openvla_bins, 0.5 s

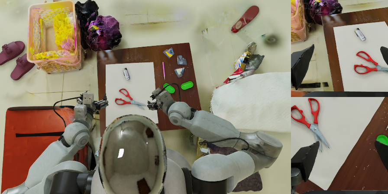R 46 0 1303, -33 -24 91, 80 -58 14, 78. L -242 -22 1210, 10 -58 81, 99 11 -4, 92. Camera 1397, -1 -31 -95

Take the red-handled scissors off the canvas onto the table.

37 141 191 91 127 47 170 128 128 128 128 128 128 255
